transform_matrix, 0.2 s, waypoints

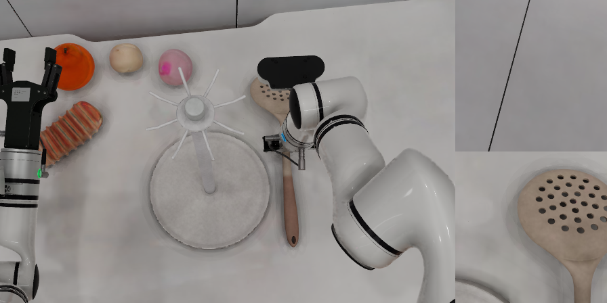R 431 -110 27, 14 3 -99, -3 -100 -3, 14. L 549 272 228, 96 -17 21, -22 -94 27, 63. Camera 151 22 1000, 28 -3 -96, -11 -99 0
right matrix: 0.990 -0.029 0.139 0.431 -0.034 -0.999 0.029 -0.110 0.138 -0.034 -0.990 0.027; gripper: 0.014
left matrix: -0.149 -0.220 0.964 0.549 0.304 -0.938 -0.167 0.272 0.941 0.268 0.206 0.228; gripper: 0.063

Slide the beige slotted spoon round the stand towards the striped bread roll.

right matrix: 0.990 -0.028 0.138 0.431 -0.032 -0.999 0.028 -0.111 0.137 -0.032 -0.990 0.026; gripper: 0.008
